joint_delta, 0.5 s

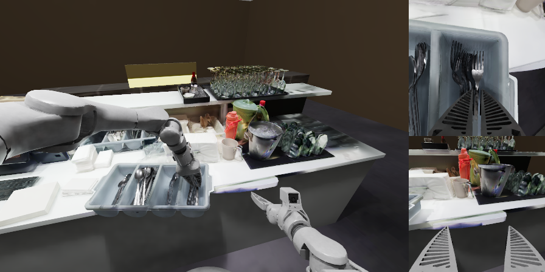R joints -105 0 2 -135 1 -35 1, 363 -241 104, 90 0 -43, 0 -100 0, 119. L joints -18 27 114 -65 -153 41 34, 457 61 67, 15 -25 -96, 0 -97 25, 14. Base. Camera -116 23 662, 87 0 -50, 0 -100 0

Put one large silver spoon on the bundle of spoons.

R500500500500500500500499 L457545495441470513540501 B500500500
